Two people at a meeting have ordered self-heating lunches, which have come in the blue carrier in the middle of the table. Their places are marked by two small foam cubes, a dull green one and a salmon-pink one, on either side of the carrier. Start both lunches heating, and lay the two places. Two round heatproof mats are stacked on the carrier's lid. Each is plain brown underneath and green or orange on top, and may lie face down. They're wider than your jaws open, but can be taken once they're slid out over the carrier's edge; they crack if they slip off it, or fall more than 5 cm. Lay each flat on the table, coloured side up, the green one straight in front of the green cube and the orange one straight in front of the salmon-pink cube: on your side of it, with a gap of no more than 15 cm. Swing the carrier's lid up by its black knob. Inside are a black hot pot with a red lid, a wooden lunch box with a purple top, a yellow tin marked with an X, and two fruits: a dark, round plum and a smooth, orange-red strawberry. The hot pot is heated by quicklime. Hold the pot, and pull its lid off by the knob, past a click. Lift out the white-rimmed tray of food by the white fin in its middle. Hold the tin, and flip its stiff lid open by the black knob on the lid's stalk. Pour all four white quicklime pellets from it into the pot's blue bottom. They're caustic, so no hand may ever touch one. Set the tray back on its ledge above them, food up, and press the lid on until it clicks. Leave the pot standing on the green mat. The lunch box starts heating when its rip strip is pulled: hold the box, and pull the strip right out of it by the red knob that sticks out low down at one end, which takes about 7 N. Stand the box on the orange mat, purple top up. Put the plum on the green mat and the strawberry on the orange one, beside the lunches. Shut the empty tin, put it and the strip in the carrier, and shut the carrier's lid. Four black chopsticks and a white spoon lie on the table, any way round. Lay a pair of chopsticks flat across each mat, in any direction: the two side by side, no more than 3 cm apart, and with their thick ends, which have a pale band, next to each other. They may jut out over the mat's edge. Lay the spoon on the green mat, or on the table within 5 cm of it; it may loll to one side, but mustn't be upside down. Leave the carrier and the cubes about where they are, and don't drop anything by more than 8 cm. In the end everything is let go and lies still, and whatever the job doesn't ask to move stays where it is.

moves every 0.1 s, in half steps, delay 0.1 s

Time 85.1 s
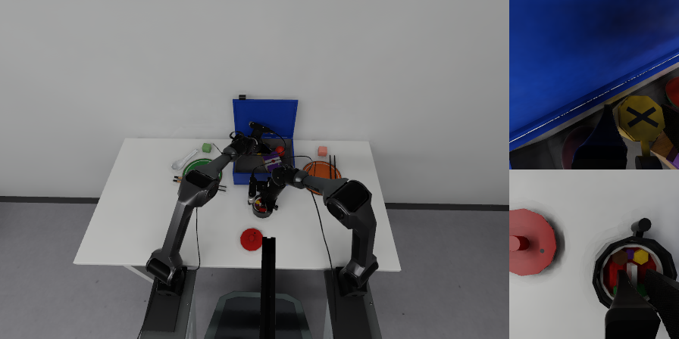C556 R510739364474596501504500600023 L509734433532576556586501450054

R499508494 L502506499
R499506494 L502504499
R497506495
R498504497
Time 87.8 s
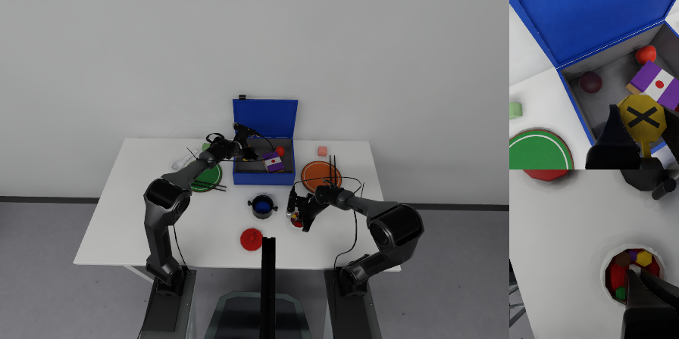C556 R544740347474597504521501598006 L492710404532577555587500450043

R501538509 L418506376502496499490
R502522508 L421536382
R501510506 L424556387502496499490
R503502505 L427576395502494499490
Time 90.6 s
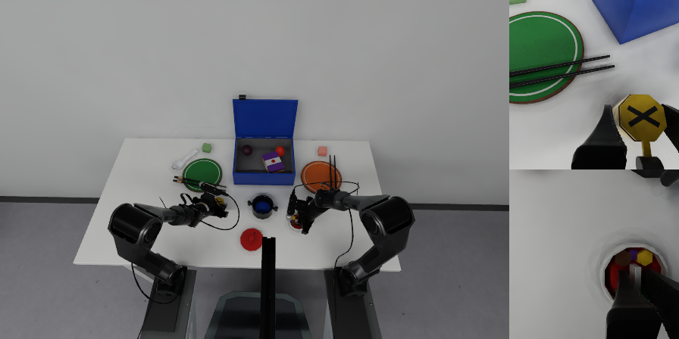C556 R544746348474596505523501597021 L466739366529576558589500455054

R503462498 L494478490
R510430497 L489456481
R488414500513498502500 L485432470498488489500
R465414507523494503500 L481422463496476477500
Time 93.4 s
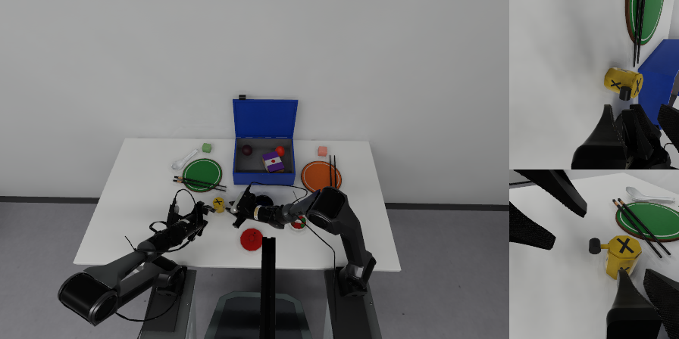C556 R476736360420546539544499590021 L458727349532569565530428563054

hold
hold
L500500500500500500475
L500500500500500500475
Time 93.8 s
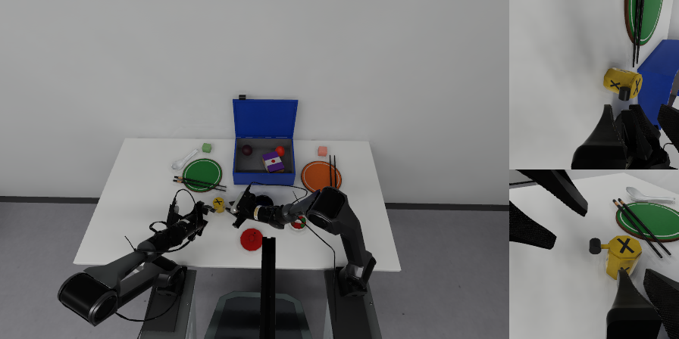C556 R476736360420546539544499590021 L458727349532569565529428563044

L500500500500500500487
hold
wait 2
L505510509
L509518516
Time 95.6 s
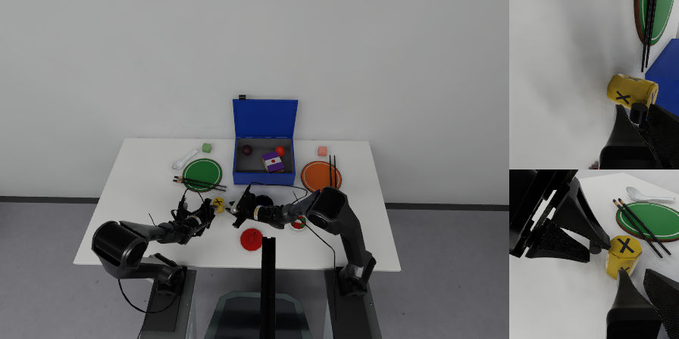C556 R476736360420546539544499590021 L462736356531569565530428562031

L501500506
hold
hold
hold
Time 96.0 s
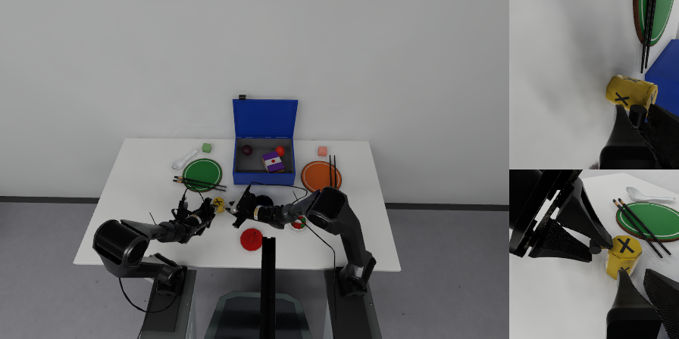C556 R476736360420546539544499590021 L462736357531569565530428562031

hold
R500500500500500500534
R500500500500500500534
R500500500500500500521
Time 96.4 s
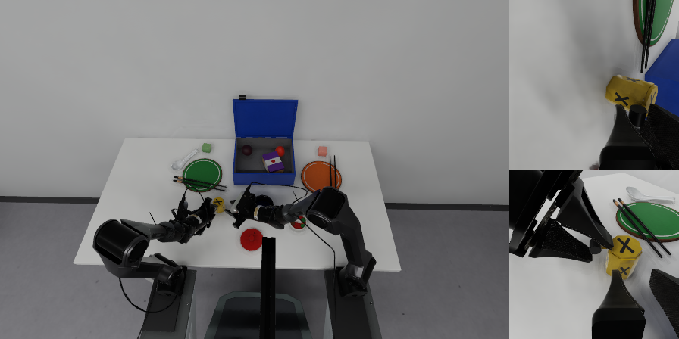C556 R476736360420546539544499590052 L462736357531569565530428562031

hold
hold
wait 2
R477514509
R457530518
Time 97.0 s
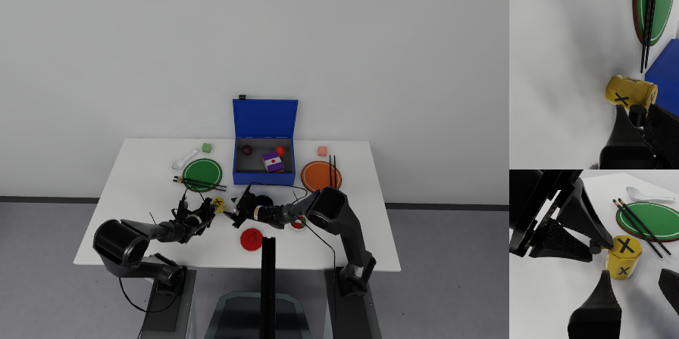C556 R475736360420546539543499590055 L462736357531569565531428562031

R448536521
R452536521
R460532519
R465530520
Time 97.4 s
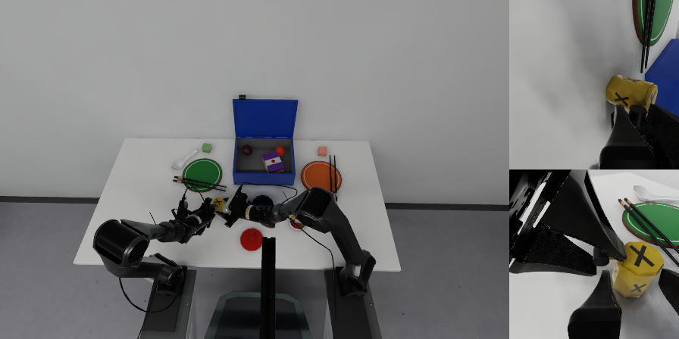C556 R466742363419545538542499591055 L462736357531569565531428562031

R480522514
R493514509
R500508504
R503504505
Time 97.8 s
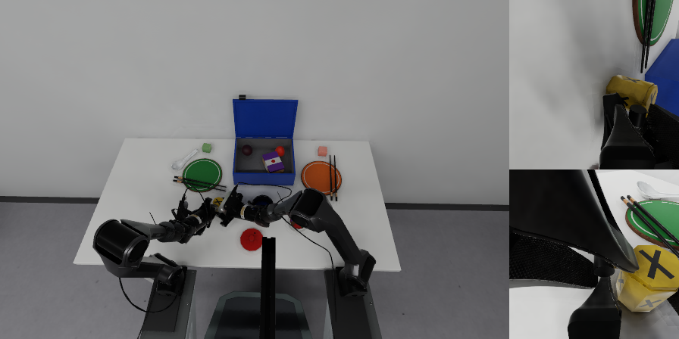C556 R463744365419545538542499591055 L462736357531569565531428562031

R505504504
R504504502
R504502502
hold
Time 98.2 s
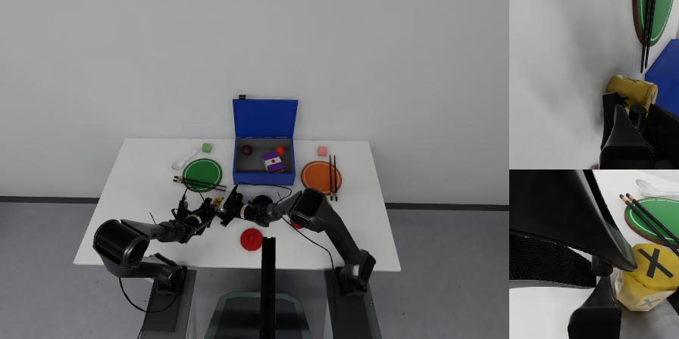C556 R464744365420546539543499590055 L462736357531569565531428562031

hold
hold
R500500500500498500472 L500500500501498502470
R500500500500498500472 L500500500501498502470
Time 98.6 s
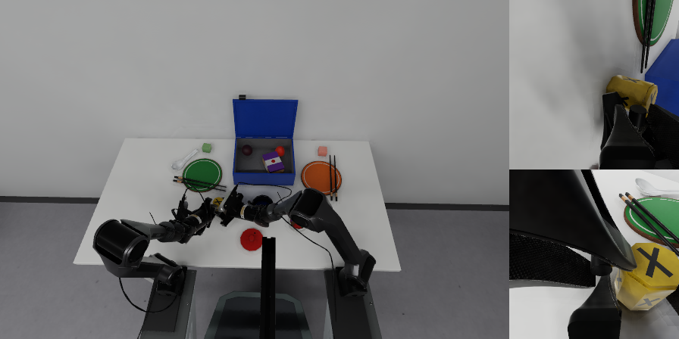C556 R464745365420546539543499590044 L462736357531569566530428562018

R499500498500498500484 L500500500500500500483
R496500493502498499486 L496508493494500501485
R495500491502496499486 L497510490494500501486
R495500491502496499486 L497510490494500501486
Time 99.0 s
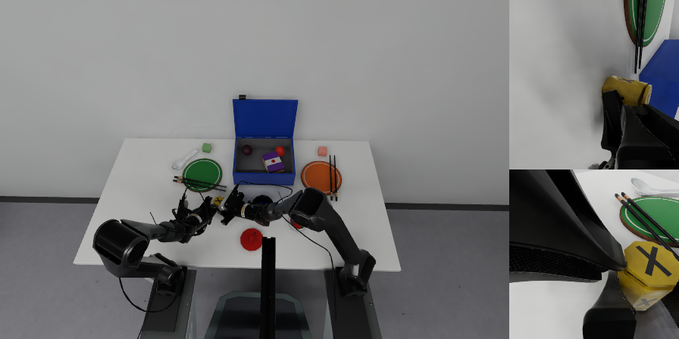C556 R464744367421546540545500589043 L463735358531567568530426560015

R496500493 L498500492490500503490
R496500493 L497494495487498505490
R496500493 L499482498479500508490
R497500495 L501472502475502508490
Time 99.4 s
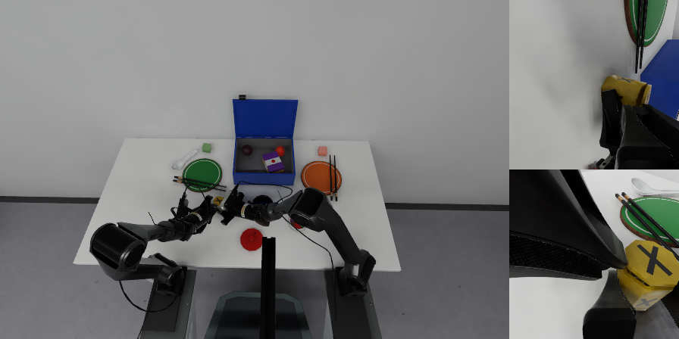C556 R464744366421546539544500590043 L463734358530571564532430564015

R497500495 L504466507474502511490
R498500497 L504462511475500512490
L509456523478498513490
L514452531480498514490
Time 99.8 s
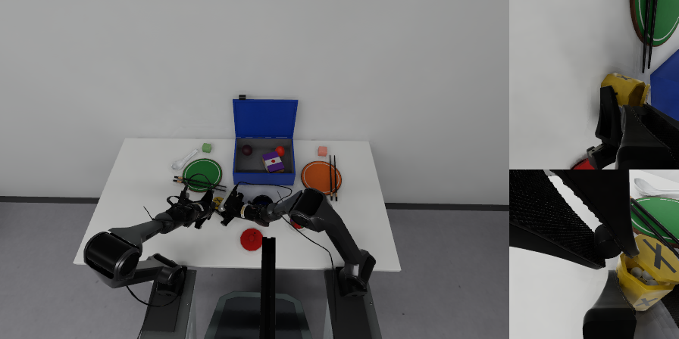C556 R464744365420546538543499590043 L463730358523585548536447576015

R502500503 L521452543482500513490
R503500505 L523456551481500511490
R503500505 L525466555481502511490
R502500503 L526474557478502510490
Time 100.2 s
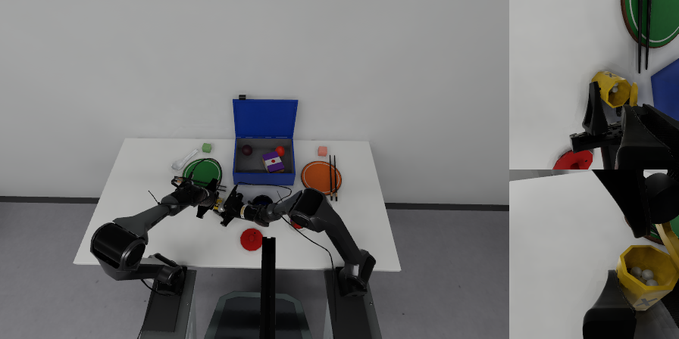C556 R464745365420546538543499590043 L465724364516592535540462583015

R502500503 L526486552477502511490
R502500503 L525494550477502511490
L523498542480502509490
L519502537483502507490
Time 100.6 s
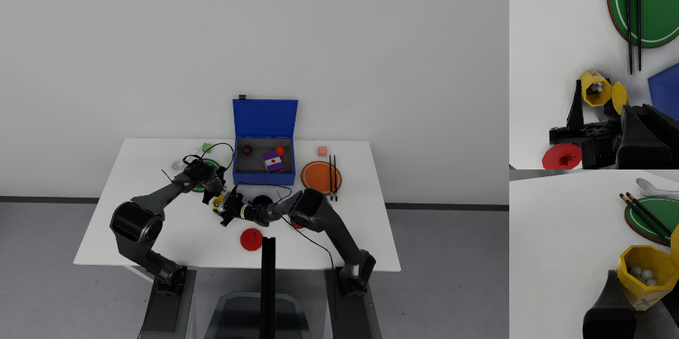C556 R464745365420546538543499590043 L469723371508598520542478588015

L512500525491502505490
L509498516
L506496510
L504496511
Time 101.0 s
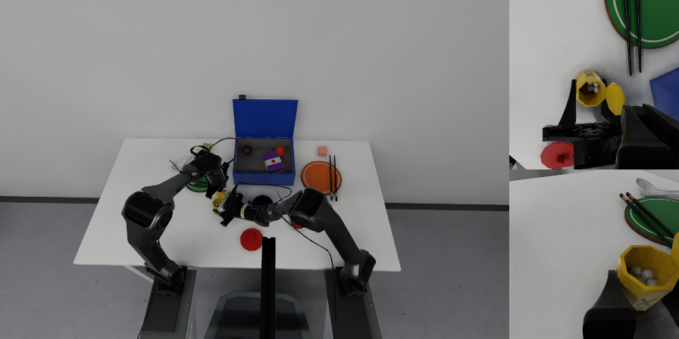C556 R464745365420546538543499590043 L470723373506599514542485589015

L504496511505502497490
L504494511505502497490
L505496509
L505496509
L505496509
L504496507
L504496507
L504496507
L503496505
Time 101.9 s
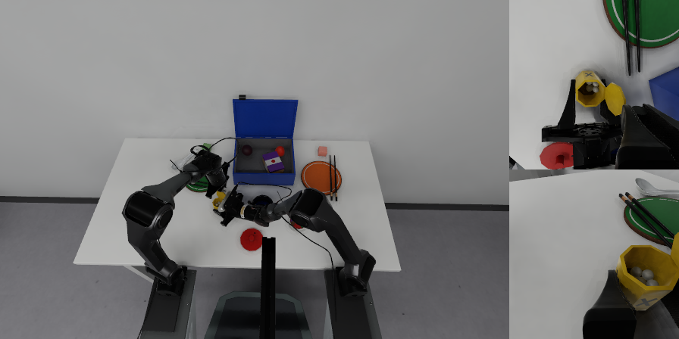C556 R464745365420546538543499590043 L470723374506599515543484589015

L502496503
L502496503
L501496502
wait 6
L501498502502500499516
L501498502502500499516
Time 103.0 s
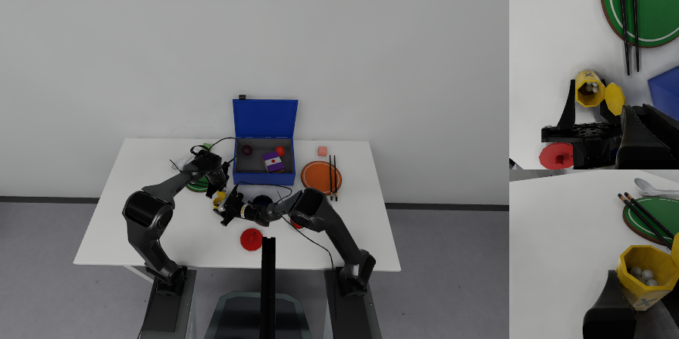C556 R464744366420546539543499590043 L470723374506599515543483589017

L501498502502500499513
L496506493
L495506491
L496506493
L496506493
L496476489
L494446485
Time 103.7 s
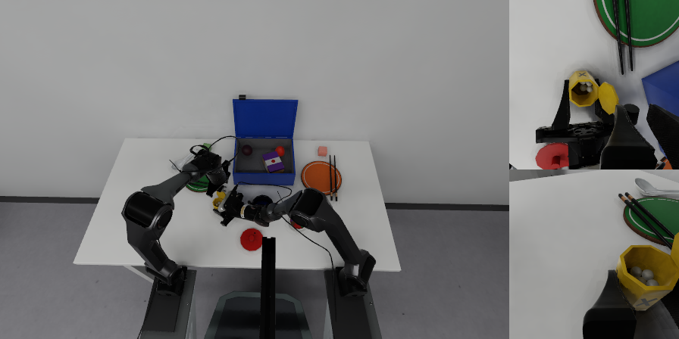C556 R464744365420546539543499590043 L471722375508598518544480588030

L480432470
L467434455495500503500
L440476426493502504500
L423514404490504503500
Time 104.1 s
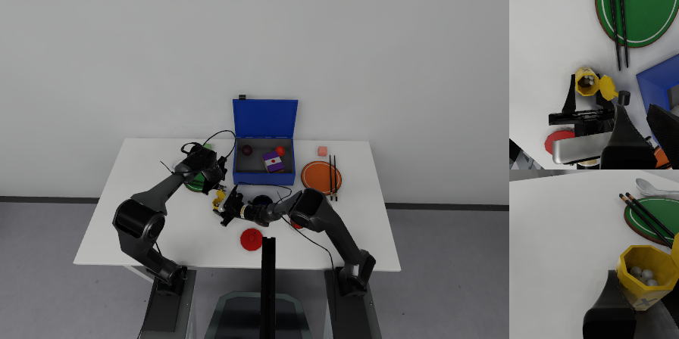C556 R464744365420546538543499590043 L467711370508598519543480588030

R504470502 L420540399492504502500
R506440503502500499490 L429542410497502499500
R531420510512496497490 L444532433
R555410519525490495490 L455526447504500500500
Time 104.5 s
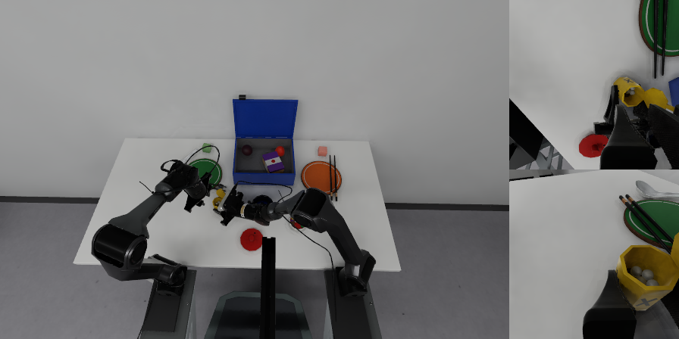C556 R465739365420547538541497591043 L454716354507598516544482588030

R583422528535486493490 L475518469
R601434538542486489490 L488512484
R608446541547486489490 L495506496
R608452541547486489490 L498504497
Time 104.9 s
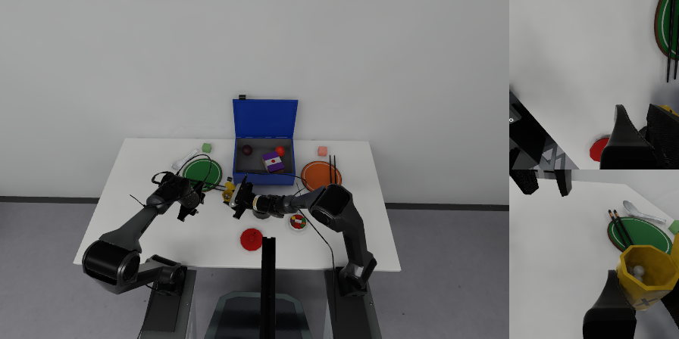C556 R479729370420544540533476591043 L451718351508598518544480588030

R611464539546486487490 L498504497
R614476536543486486490 L498504497
R612492529538488485490 L499504498
R610500526535488484490
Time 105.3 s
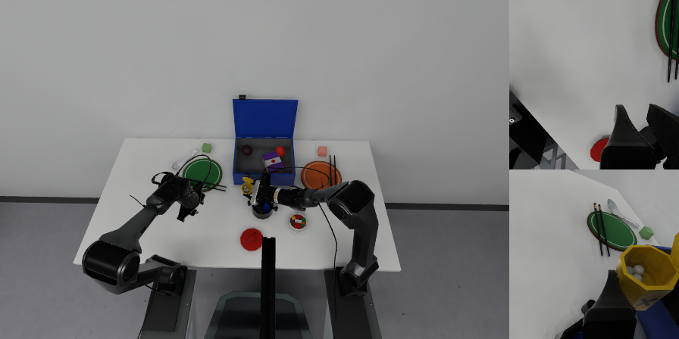C556 R498726376421542544523453586043 L451718350508598518544481588030

R592502523527492487490
R577502520522494490490
R544496511514496496490
R522490506508498502490
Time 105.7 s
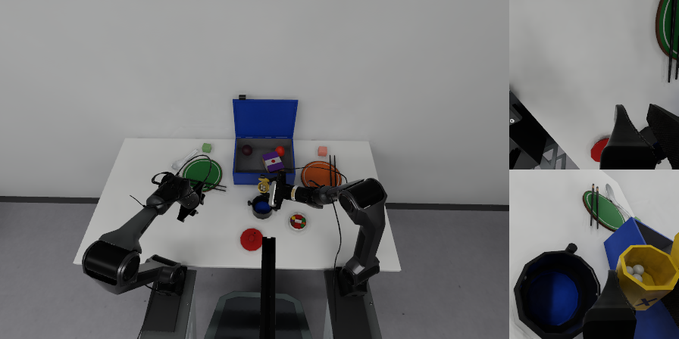C556 R512728379422544546514442580043 L451718350508598518544481588030

R505488501
R503488501
R504490502
R504490502
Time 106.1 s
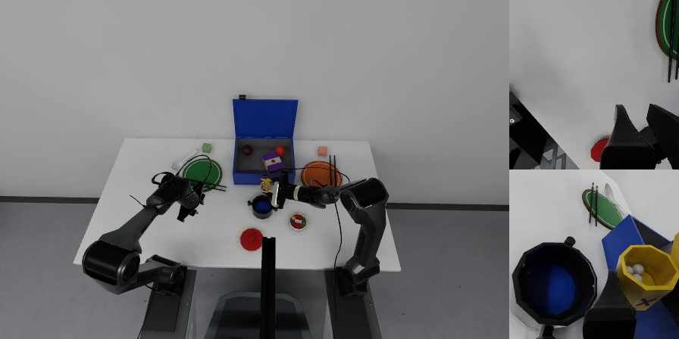C556 R512728379422543545514441579043 L451718350508598518544481588030

R502492503
R501494502
hold
hold
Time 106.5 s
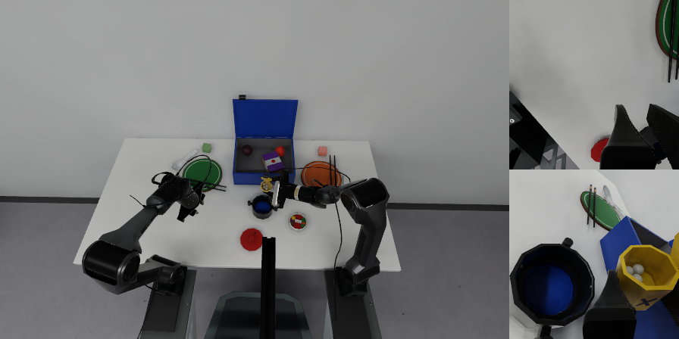C556 R512727379421541546515441579043 L451718350508598518544481588030

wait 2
R497500499512492493490
R494502497522484487490
R488504495539472479490
R484504496550464475490
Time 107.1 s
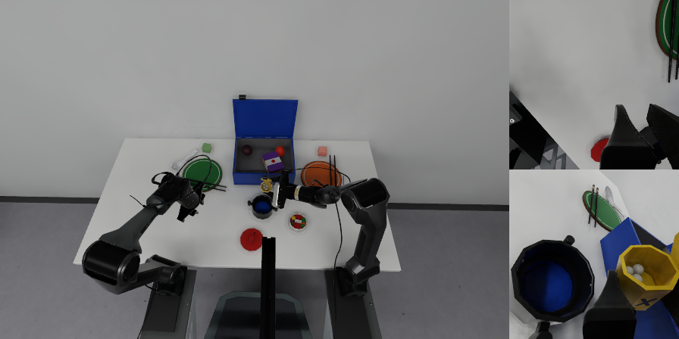C556 R512727378421541544506433574043 L451718350508598518544481588030

R482504497556460472490
R481508499556458472490
R483510498550464475490
R486510499543468479490
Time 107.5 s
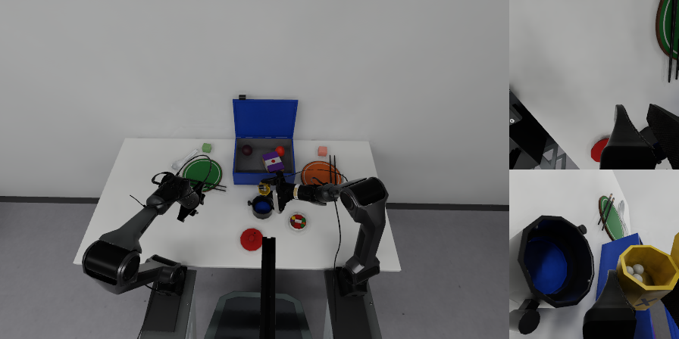C556 R509727377417541538480415548043 L451718350508598518544481588030

R487510498537474483490
R487508498533476485490
R489510497531478486490
R489510497530478487490
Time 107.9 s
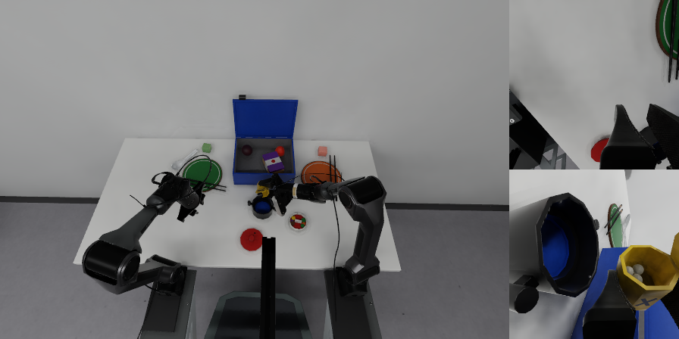C556 R508727377415541534467409527043 L451718350508598518544481588030

R489510497530478487490
R488510495530478487490
R488510495531478489490
R488510495531480489490
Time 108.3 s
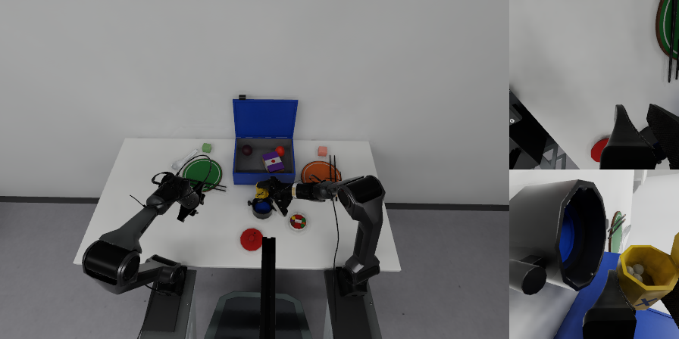C556 R507728376414541531459409507043 L451718350508598518544481588030

R488508495531478489490
R488508495531478489490
R487508494531478489490
R487508494532478491490
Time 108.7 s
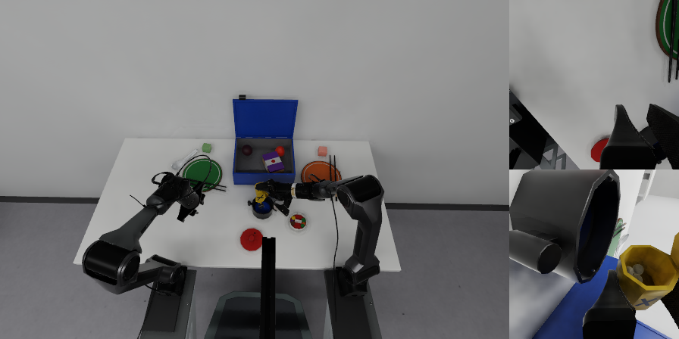C556 R506728375413541528455412486043 L451718350508598518544481588030

R487506494532478491490
R487506494530478492490
R487506494530478492490
R488506491530478492490
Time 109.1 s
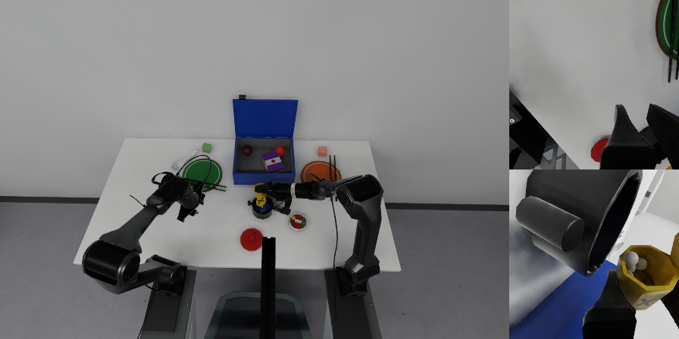C556 R505728374412540525453418466043 L451718350508598518544481588030

R488504491532478491490
R488504491532478491490
R487504489532478491490
R487502489532476491490
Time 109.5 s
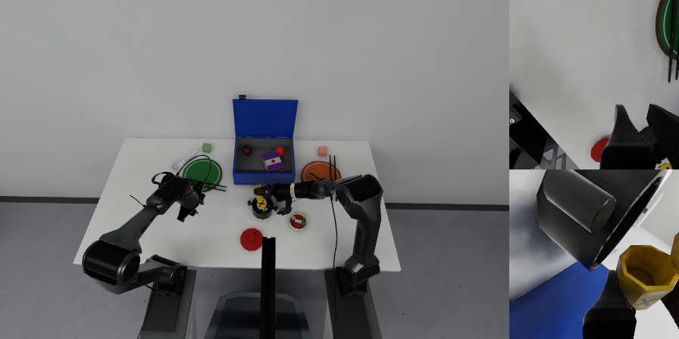C556 R504728373411540521455428448043 L451718350508598518544481588030

R487500489533476492490
R488500488533476492490
R488500488529480494490
R489498490527482495490
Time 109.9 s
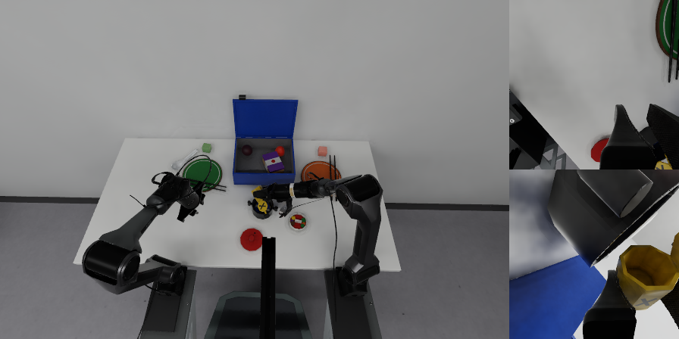C556 R503728371410541517460440431043 L451718350508598518544481588030

R490498494519488496490
R492500498511492498490
R493500500504496500490
R493498500
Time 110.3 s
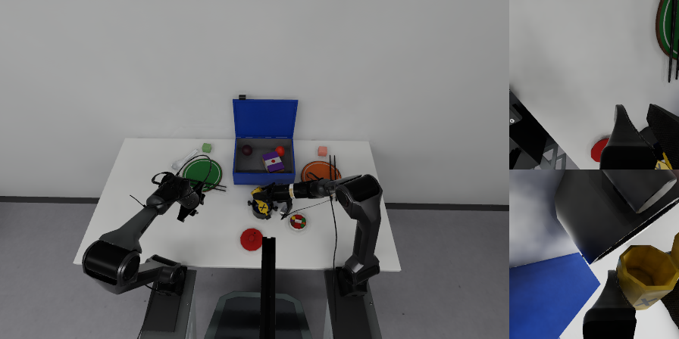C556 R503728370410540516463446425043 L451718350508598518544481588030

R494500501
R494500501
R496500505488506503490
R501500509474516503490
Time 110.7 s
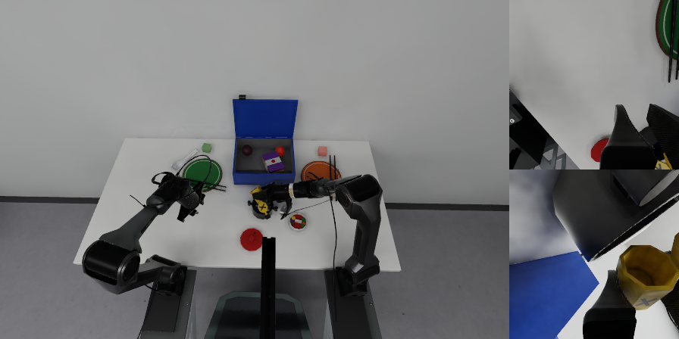C556 R502727370410540516463446425043 L451718350508598518544481588030

R506500515452530509490
R510502522437540511490
R513500527426550516490
R518500527421554516490
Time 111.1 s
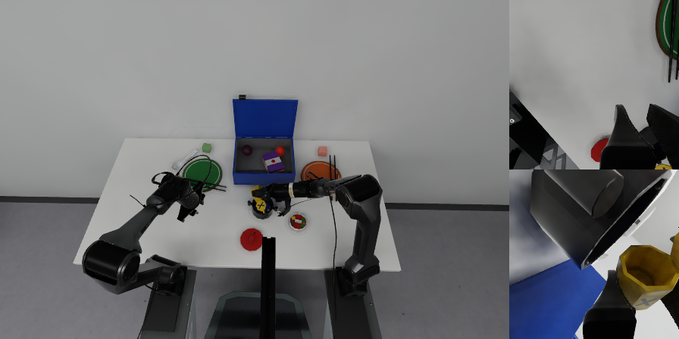C556 R502727372410539519457426449043 L451718350508598518544481588030

R521498525419556520490
R523496524420556521490
R525496523419556524490
R527496522419556524490
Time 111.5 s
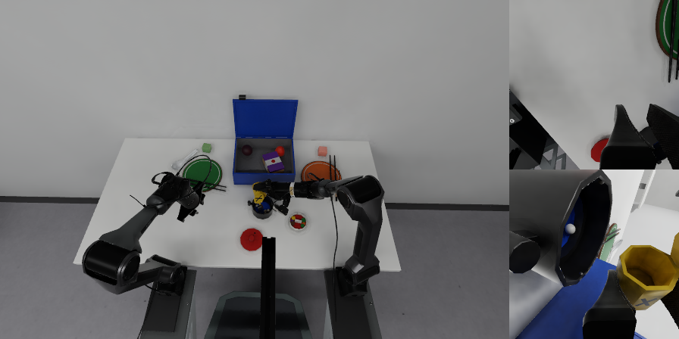C556 R504725375412539527459409496043 L451718350508598518544481588030

R512492505417554525490
R497488488417552525490
R462484462415548529490
R432484440414544532490
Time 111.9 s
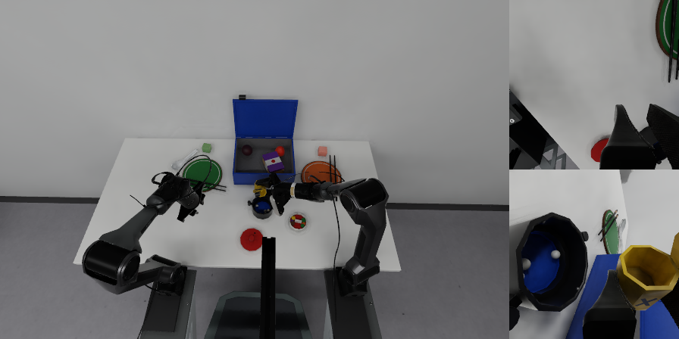C556 R503723373415540534477413544043 L451718350508598518544481588030

R413498447414542532490
R407512464413544530490
R404532482414546527490
R399548494413546525490
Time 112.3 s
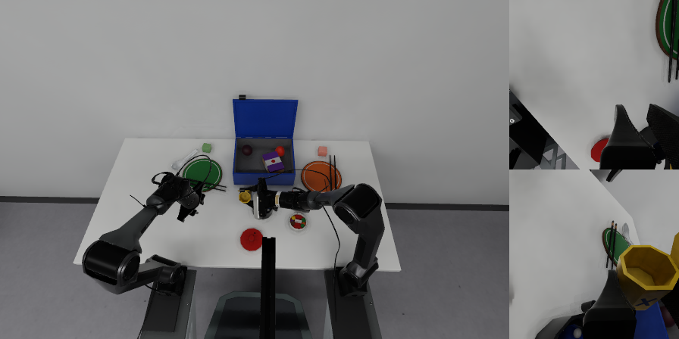C556 R487722364415541534503440580043 L451718350508598518544481588030

R400556503416548523490
R402558507419548524490
R416554510430544523490
R427554510438540520490
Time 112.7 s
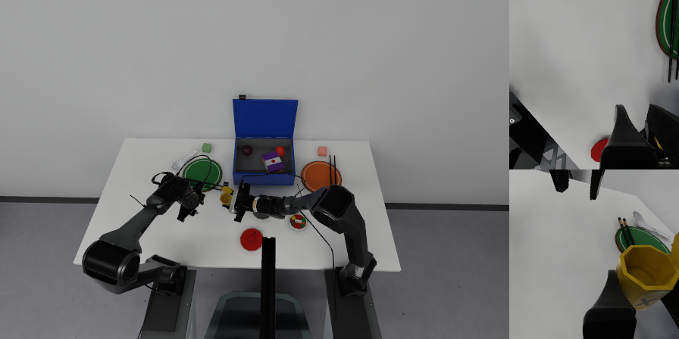C556 R470730364418544536530479593043 L451718350508598518544481588030

R454564508457528514490
R476574507475518508490
R493568504488510503490
R498552504494506501490
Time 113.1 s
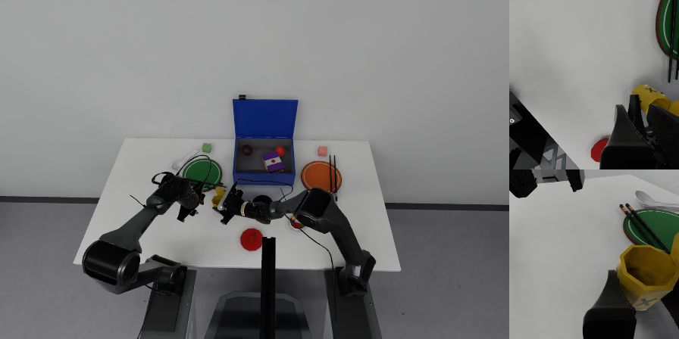C556 R464742365420547538542498591043 L451718350508598518544481588030

R498526504
R496508505
R498500504
hold
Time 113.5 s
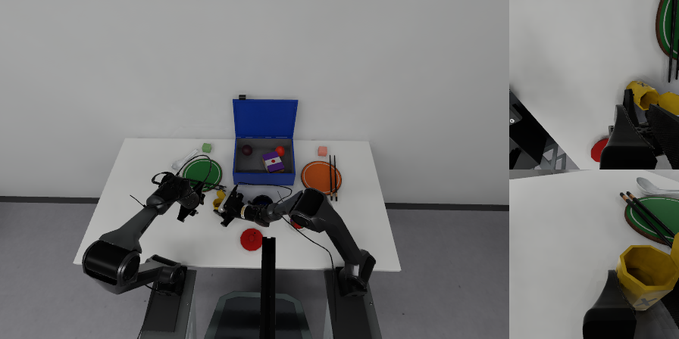C556 R464744365420547538542499591043 L451718350508598518544481588030

hold
hold
hold
hold
hold
